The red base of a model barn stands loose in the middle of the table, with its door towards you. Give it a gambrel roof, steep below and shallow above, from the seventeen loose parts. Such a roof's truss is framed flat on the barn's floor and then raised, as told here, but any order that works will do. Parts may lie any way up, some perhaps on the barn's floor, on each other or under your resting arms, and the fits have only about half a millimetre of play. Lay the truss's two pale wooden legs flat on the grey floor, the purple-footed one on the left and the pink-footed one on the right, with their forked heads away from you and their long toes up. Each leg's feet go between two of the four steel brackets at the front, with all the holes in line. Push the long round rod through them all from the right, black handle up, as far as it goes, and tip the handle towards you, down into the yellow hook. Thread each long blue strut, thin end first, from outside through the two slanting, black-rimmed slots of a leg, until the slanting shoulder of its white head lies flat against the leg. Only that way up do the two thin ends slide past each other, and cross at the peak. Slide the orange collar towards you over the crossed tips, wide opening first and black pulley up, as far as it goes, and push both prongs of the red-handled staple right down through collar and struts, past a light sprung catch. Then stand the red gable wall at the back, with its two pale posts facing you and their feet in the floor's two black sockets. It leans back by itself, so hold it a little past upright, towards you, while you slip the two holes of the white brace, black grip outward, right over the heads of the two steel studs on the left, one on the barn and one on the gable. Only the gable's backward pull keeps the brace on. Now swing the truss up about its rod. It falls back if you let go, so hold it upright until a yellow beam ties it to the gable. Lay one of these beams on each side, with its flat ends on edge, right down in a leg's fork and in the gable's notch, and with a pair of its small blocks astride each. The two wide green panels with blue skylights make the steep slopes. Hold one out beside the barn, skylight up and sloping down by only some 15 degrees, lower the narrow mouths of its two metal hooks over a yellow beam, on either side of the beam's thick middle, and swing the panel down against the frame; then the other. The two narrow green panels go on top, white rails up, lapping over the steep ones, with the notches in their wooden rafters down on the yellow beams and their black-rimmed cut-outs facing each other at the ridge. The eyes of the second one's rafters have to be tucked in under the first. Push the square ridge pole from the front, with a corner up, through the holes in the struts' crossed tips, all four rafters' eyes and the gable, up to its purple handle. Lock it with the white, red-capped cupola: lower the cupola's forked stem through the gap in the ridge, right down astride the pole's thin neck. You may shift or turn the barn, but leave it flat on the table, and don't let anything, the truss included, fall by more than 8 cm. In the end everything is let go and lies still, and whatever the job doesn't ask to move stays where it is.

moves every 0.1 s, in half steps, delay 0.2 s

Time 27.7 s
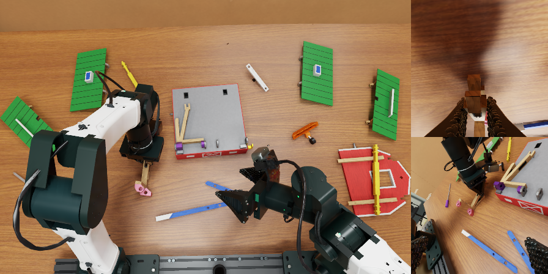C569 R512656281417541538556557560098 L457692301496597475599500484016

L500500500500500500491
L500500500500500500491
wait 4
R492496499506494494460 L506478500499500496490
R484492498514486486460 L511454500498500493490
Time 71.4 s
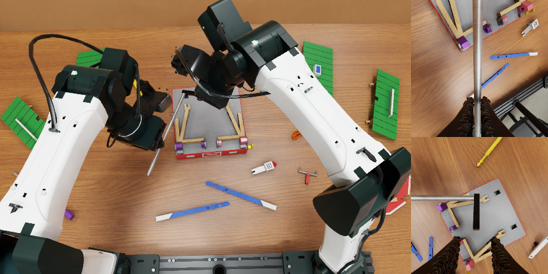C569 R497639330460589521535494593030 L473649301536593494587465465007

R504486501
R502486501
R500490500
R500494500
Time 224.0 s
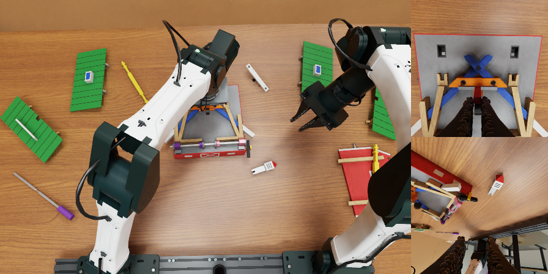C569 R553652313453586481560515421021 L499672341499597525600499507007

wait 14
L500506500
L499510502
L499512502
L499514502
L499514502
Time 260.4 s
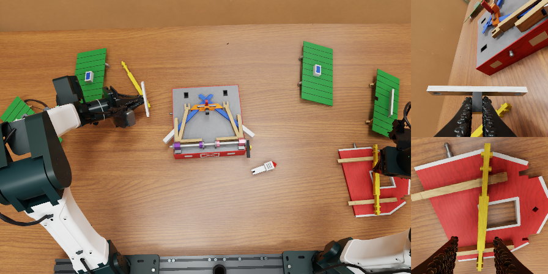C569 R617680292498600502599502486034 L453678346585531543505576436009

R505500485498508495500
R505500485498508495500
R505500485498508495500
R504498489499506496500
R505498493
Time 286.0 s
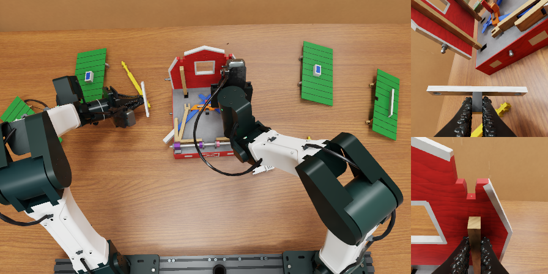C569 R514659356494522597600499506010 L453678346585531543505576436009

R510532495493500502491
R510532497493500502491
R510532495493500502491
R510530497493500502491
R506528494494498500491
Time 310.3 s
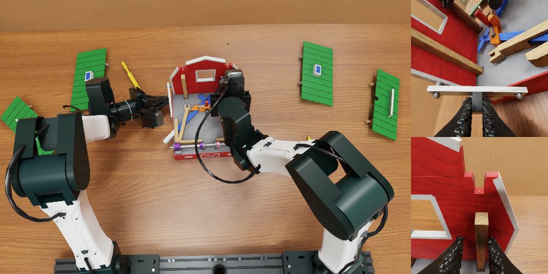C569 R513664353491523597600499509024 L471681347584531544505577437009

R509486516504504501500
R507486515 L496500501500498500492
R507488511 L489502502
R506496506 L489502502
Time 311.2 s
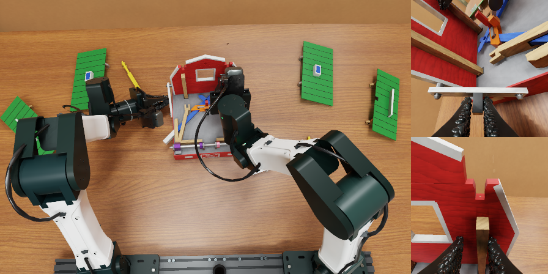C569 R513662355492522597600500508024 L471681348585530544504578438023

R499506496 L489506500497496501500
R501506496 L489506500
R502500475 L474496491503498503500
R504496453500502500500 L456486480508500503500
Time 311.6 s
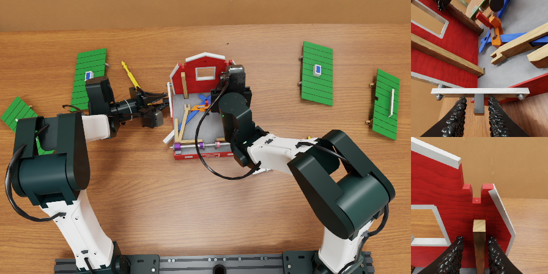C569 R513662355492522597600500508024 L471681347585530544505578437023

R506490430498500499500 L440478477503496503500
R505474419500498500500 L427470479500488506500
R529480442494498494500 L453464488493482508500
R558502467484500486500 L486464497486476510500
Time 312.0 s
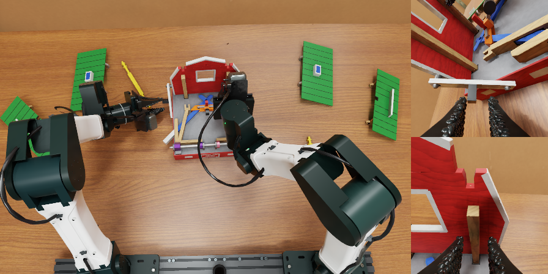C569 R515663347492524597600498509024 L465681343585531542507573432023

R561514483483500483500 L501474503481476510500
R570520489483500483500 L513478505476470508500
R571522485479498482500 L517478506474466508500
R572526483477496481500 L517476506472462507500
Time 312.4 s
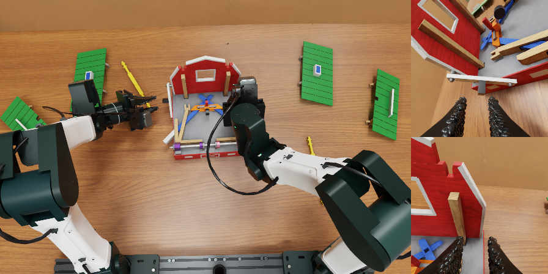C569 R524664344496533594599492507024 L465675342581536546510569428023

R573522479476496485511 L518470510475458506505
R569526471475496487511 L515470512475454504505
R571526468475496487506 L515470512476452502500
R568528463474496489500 L511472510477452500500
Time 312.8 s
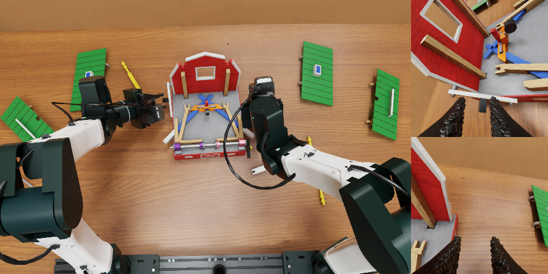C569 R538669343501548588598484507034 L472671342575543551518560422027

R567528456472496490500 L509472512479450499500
R566528451471496492500 L507474511482448498500
R540516465482494496500 L496482511487458500500
R537516460482494498500 L493484513490458499500
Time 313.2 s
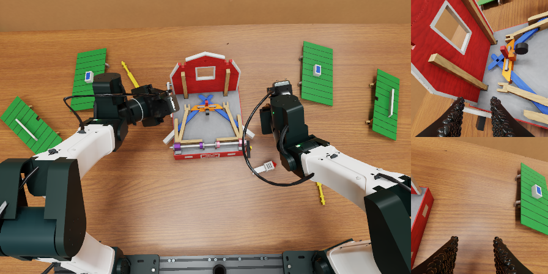C569 R551674337506562578598479508034 L478667342567548557532551420027

R542526447475494498500 L494486511491456497500
R556530437471496498500 L504482508489454494500
R535518455481496500500 L495482509493460495500
R530518451480496502500 L490484511493460495500
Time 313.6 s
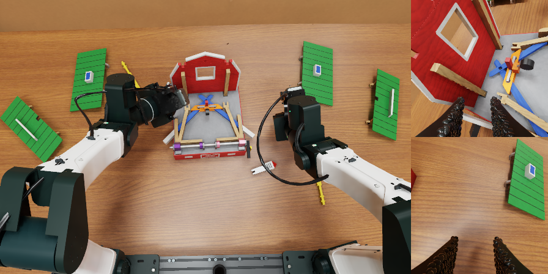C569 R560677331508571570597479510034 L482665342560550562544545422027

R533522437475496504500 L490488509493458495500
R546526425473498505500 L497486508492456493500
R527518446483496505500 L491486507495462496500
R518518443481496506500 L486486510498460495500
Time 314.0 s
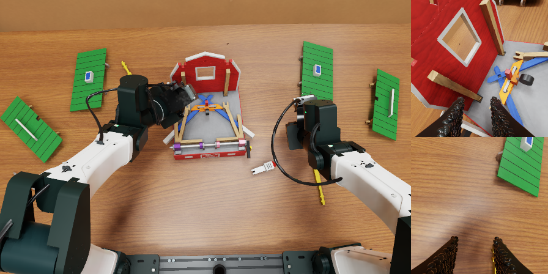C569 R568679322509580559598481510034 L486665342554552566555538426027

R519522428476496508500 L487486508498456495500
R530524415471500509500 L494486506496454492500
R516516442482498509500 L485484507500462494500
R509516439481498510500 L482486509500458494500
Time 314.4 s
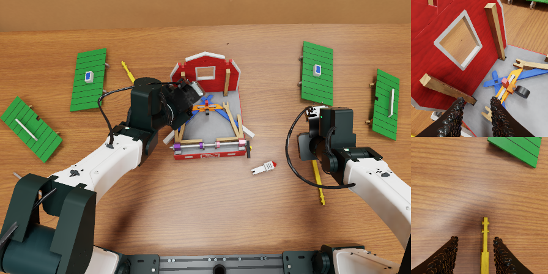C569 R574682313508587548599486509034 L490665341547554570565533432027

R509518425478498514500 L483488505499456491500
R513518415476500513500 L491488501499454491500
R509516420478502514500 L489490500498448489500
R506516422478504514500 L488490498499440485500
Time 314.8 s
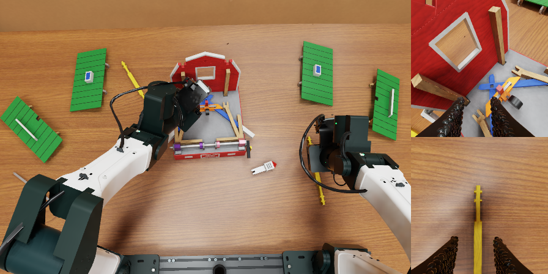C569 R578683302505593537599492507034 L493665341540555574575527439027

R500514445484502509500 L487490495500434483500
R494510468492498506500 L484490492500432481500
R490508481497496503500 L476494489503430480500
R491508482497496503500 L472500488503428480500
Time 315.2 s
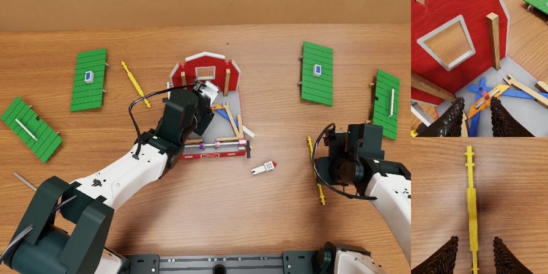C569 R580684295502596530600496504034 L498665338529555579587519455027

R491508482497496503500 L470508483505428480500
R491510482497496503500 L469518481505428480500
R494508487 L468528482506434483500
R496504492 L465530484507442487500
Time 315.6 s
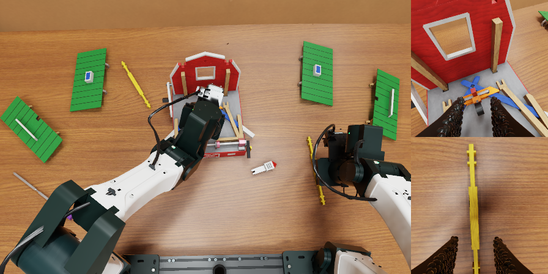C569 R579685294501596529600497505034 L501666334515553584597508478027

R498502495 L464526487508450490500
L462516493508458494500
L466514494508468501500
L470514496507474505500
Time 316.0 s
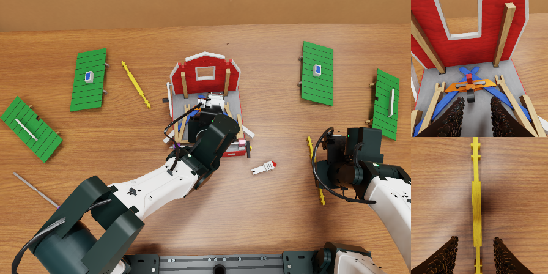C569 R579685293500596529600498506034 L502670331503552585600500496027

L472514494506480506500
L474514495506482506500
L477514494506482506500
L477516494504482506500
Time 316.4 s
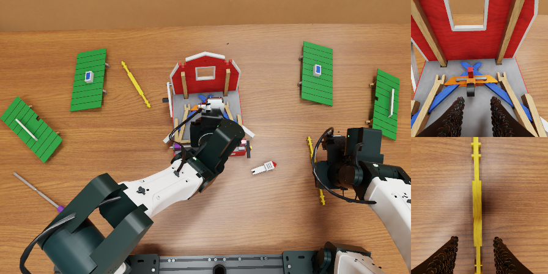C569 R579685293500596529600498506034 L502672330500552586600499500027

L473510497504484506500
L470504500506484506500
L470500500506486508500
L470500502506486508500
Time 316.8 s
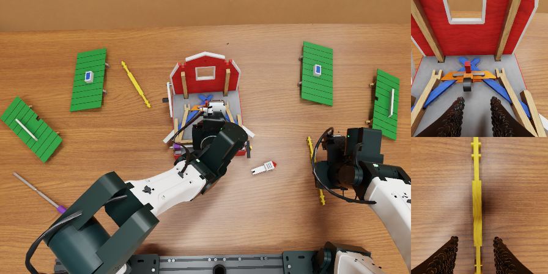C569 R579685293500596529600498506034 L503674329500552585600498502027

L470502500506486508500
L470502500506486508500
L472502501506488508500
L478500501504490506500
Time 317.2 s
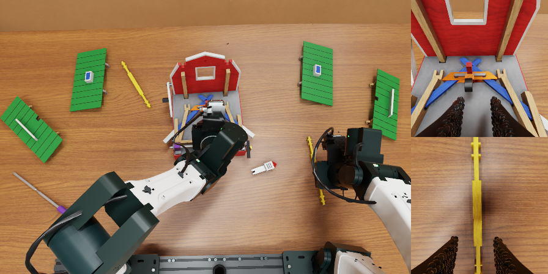C569 R579685293500596529600498506034 L502674329497552586600499504027

L487498502503494503500
L493498502
hold
hold
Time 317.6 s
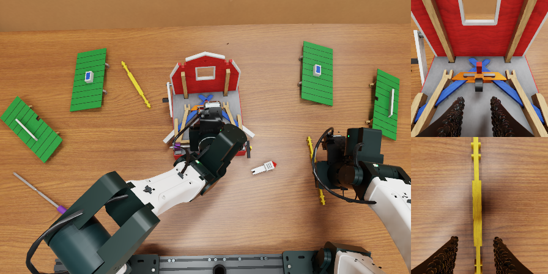C569 R579685293500596529600498506034 L499674329493550586600502507027

hold
hold
R499514510497498501500 L502510511499502497500
R496526518496496501500 L503518522497504497500
R497536520495494502500 L503524529497506497500
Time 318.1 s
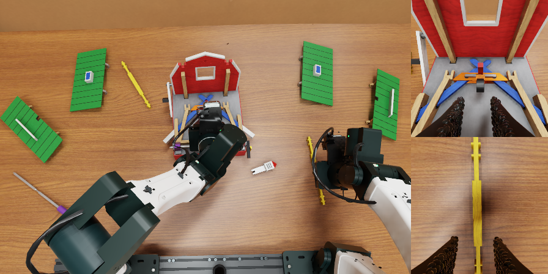C569 R579685293500596529600498506034 L500674329493549587600501508027

R497534520495494502500 L503518533499506497500
R495524515 L508506526498506499500
R496522511 L508502524498506499500
R495518513 L512494527
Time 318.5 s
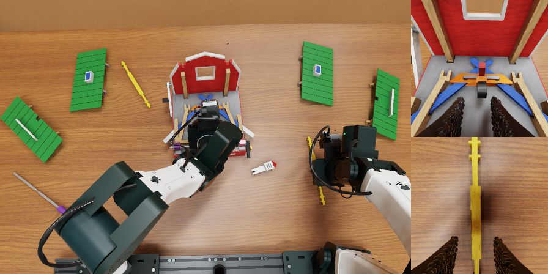C569 R579690295499597526600499507034 L498679332493551586600500508027

R495522509 L512492532
R494520504 L513486528503504497500
R494520504 L513484524505504498500
R494520506500498500500 L514482520505504498500
